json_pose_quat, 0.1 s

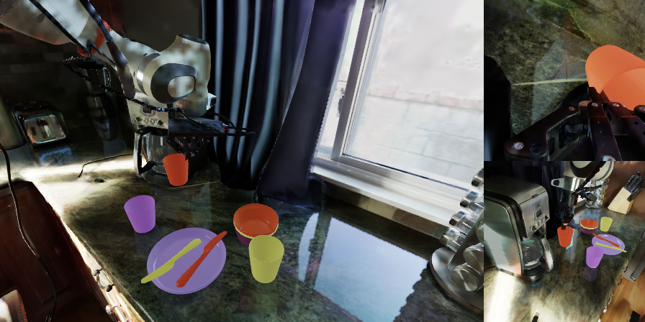R 604 156 149, 3 23 -97, -84 54 11, 3. Camera 217 -400 493, 67 58 -47, 66 -75 2
{"arm": {"position": [0.604, 0.156, 0.149], "rotation": [0.069, -0.471, 0.874, 0.097], "gripper": 0.003}}

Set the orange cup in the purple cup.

{"arm": {"position": [0.512, 0.133, 0.198], "rotation": [0.066, -0.468, 0.875, 0.105], "gripper": 0.000}}
